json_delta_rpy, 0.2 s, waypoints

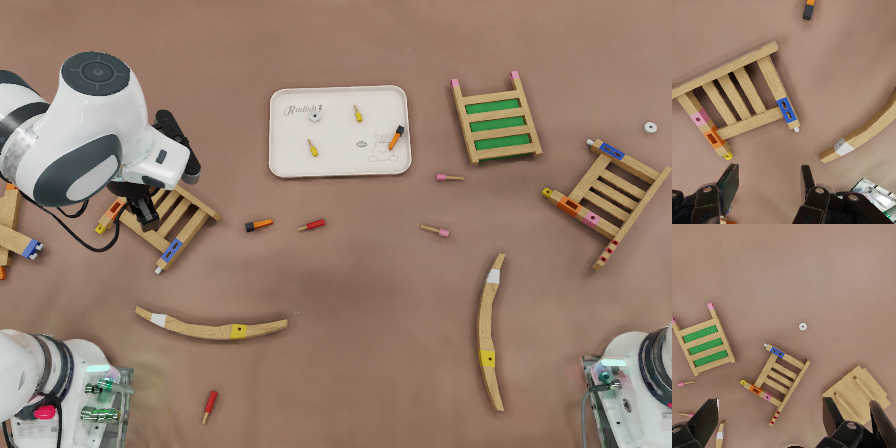R 522 -581 492, -6 -1 -100, -18 -98 2, 85. L 252 353 217, -7 22 -97, -87 -50 -5, 51. Camera -82 7 1034, 35 2 -94, -1 -100 -2

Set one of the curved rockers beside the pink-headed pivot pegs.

{"left": {"position": {"x": -38.3, "y": -18.3, "z": -28.0}, "rotation": {"roll": -1.0, "pitch": -0.2, "yaw": -8.4}, "grip": 0.61}}
